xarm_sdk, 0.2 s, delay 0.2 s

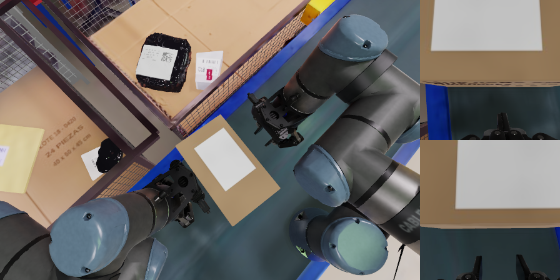R 249 -121 589, -19 23 -96, 77 64 0, 39. L 91 75 590, 19 -22 -96, -77 -64 0, 0. Camera 75 -1 1147, 27 4 -96, 5 -100 -2
right.set_servo_cartesian([249.1, -121.1, 589.0, -179.8, -17.1, 129.5])
right.set_gripper_position(383)
left.set_servo_cartesian([90.7, 75.0, 589.6, -179.9, -17.1, -50.0])
left.set_gripper_position(4)

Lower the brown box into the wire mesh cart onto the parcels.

right.set_servo_cartesian([248.5, -123.4, 555.7, -179.7, -17.1, 129.4])
right.set_gripper_position(378)
left.set_servo_cartesian([91.2, 73.4, 555.9, -179.9, -17.1, -50.5])
left.set_gripper_position(0)
